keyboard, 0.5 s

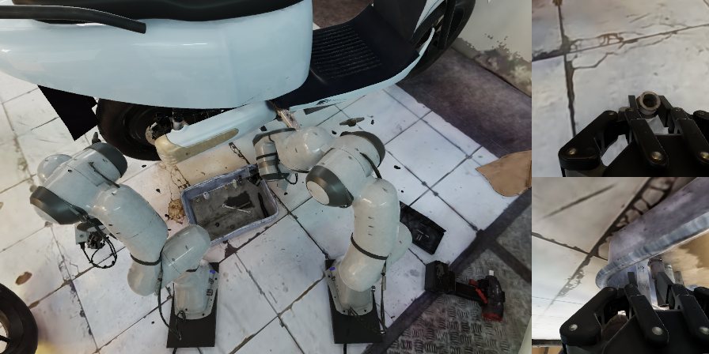R -84 1144 620, -60 77 22, -36 -1 -93, 34. L -761 1182 322, -66 71 -26, -36 0 93, 32. Camera 1208, -1 88 47, 100 1 0

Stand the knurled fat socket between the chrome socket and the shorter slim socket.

R> x1 L> d1 x32
